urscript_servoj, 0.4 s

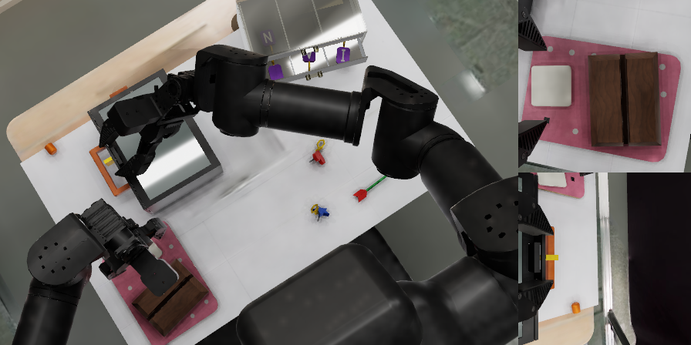R joints -43 -14 58 -70 -10 26 49, 482 124 110, 2 71 -71, 100 -3 0, 56. L joints -31 44 -55 -98 -48 -34 -82, 320 183 44, 0 0 -100, -18 98 0, 83. Camera 145 22 1338, 14 -9 -99, -54 -84 0
servoj([-0.7513, -0.2520, 1.0202, -1.2302, -0.1826, 0.4530, 0.8612]) # right
rq_move(123) # right
servoj([-0.5358, 0.7754, -0.9597, -1.7087, -0.8444, -0.5995, -1.4261]) # left
rq_move(60) # left

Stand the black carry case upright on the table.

servoj([-0.7513, -0.2520, 1.0202, -1.2309, -0.1825, 0.4543, 0.8606]) # right
rq_move(137) # right
rq_move(62) # left
